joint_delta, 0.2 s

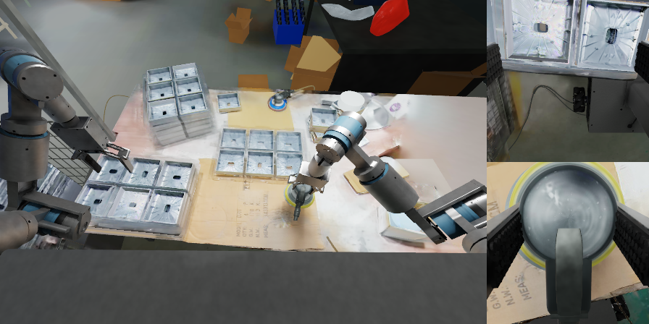R joints 144 -75 -138 -93 37 114 68, 414 -213 191, 23 -9 -97, -32 -95 1, 55. L joints -122 -78 109 -116 -32 140 -36, 405 409 326, -1 0 -100, 1 -100 0, 92. Torso joints 138. Base. Camera 56 0 895, 56 1 -83, 1 -100 0

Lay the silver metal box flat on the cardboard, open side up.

R509555519461542505445460 B500500499
